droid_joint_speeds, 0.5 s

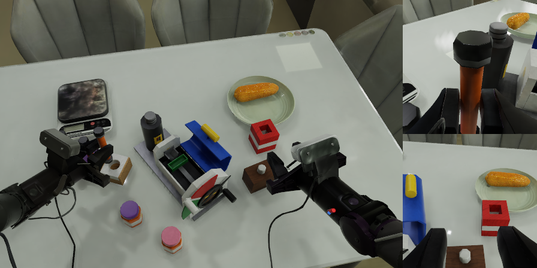R joints 9 68 -27 -3 -12 4, 330 -215 182, 88 21 -42, 23 -97 0, 42. L joints 0 110 -52 61 -50 -33, 449 162 120, 70 -64 -32, -68 -74 -1, 15. Camera 13 7 743, 57 -9 -82, -16 -99 0

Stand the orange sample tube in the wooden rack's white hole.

[0.00, 0.00, 0.00, 0.00, 0.00, 0.00, 0.57, 0.00, 0.07, 0.01, -0.04, -0.05, 0.07, 1.00]
